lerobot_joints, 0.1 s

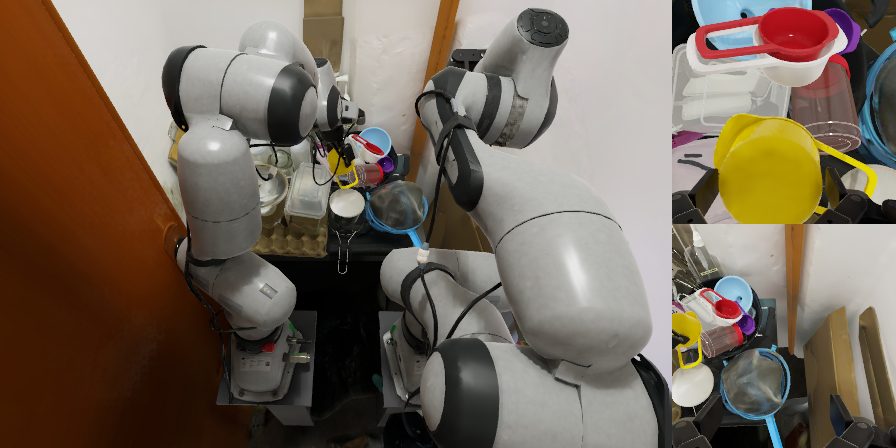R joints -5 -64 -6 -159 -1 125 -9, 353 -259 448, 51 1 -86, -1 -100 -1, 90. L joints -34 11 17 -128 -19 146 48, 548 15 181, 10 -17 -98, -78 -63 3, 90. Camera -309 -5 959, 60 3 -80, 2 -100 -2
{"right_j1.pos": -5.0, "right_j2.pos": -63.8, "right_j3.pos": -6.4, "right_j4.pos": -159.1, "right_j5.pos": -0.6, "right_j6.pos": 124.8, "right_j7.pos": -8.9, "right_grip.pos": 100, "left_j1.pos": -33.8, "left_j2.pos": 11.2, "left_j3.pos": 17.1, "left_j4.pos": -128.5, "left_j5.pos": -18.9, "left_j6.pos": 146.0, "left_j7.pos": 48.3, "left_grip.pos": 100}

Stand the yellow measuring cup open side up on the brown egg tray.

{"right_j1.pos": -5.0, "right_j2.pos": -63.8, "right_j3.pos": -6.4, "right_j4.pos": -159.1, "right_j5.pos": -0.6, "right_j6.pos": 124.8, "right_j7.pos": -8.9, "right_grip.pos": 100, "left_j1.pos": -33.2, "left_j2.pos": 13.1, "left_j3.pos": 16.0, "left_j4.pos": -128.6, "left_j5.pos": -23.0, "left_j6.pos": 148.7, "left_j7.pos": 50.6, "left_grip.pos": 100}
